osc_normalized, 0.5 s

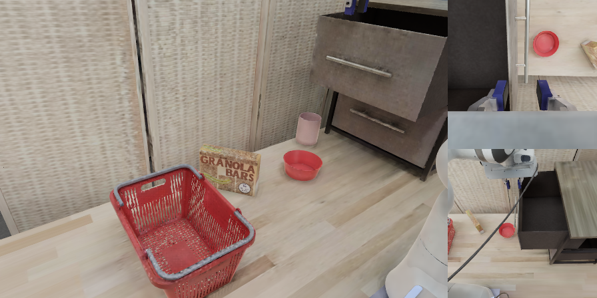R 431 -201 469, 0 -6 -100, -1 100 -6, 37. Camera -71 524 544, 71 -48 -51, -55 -83 3

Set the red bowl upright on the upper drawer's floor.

[0.065, 0.264, -0.086, -0.301, -0.037, -0.161, 0.08]
